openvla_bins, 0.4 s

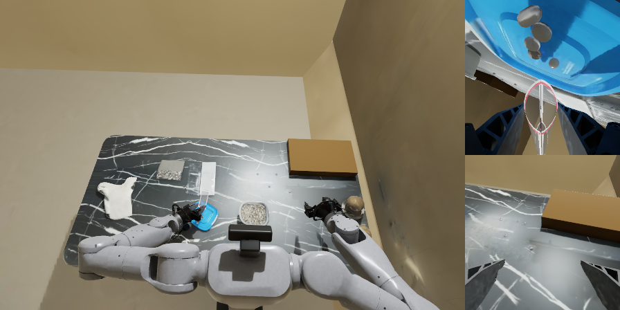R 356 198 1213, -17 -34 93, 98 -18 12, 82. L -146 236 1337, 63 -30 71, -77 -17 62, 33. Camera 1305, 0 -54 -84

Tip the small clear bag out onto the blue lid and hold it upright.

128 128 128 128 128 128 254 127 130 126 151 134 124 62
